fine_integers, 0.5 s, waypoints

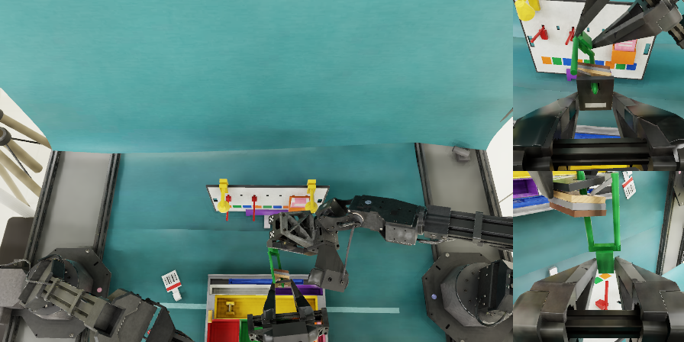R 75 -24 200, -9 64 -76, 3 77 64, 16. L -1 -36 170, 97 8 -22, 9 -100 3, 29. Camera -147 -4 1031, 42 3 -91, 2 -100 -2
7455,-2379,19962,67,-28632,-10375,1591,-123,-3640,17038,-24300,-1447,-19365,2943

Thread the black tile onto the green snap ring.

7351,-2328,19984,102,-28626,-10400,0,-406,-3627,17084,-24370,-1367,-19440,1840
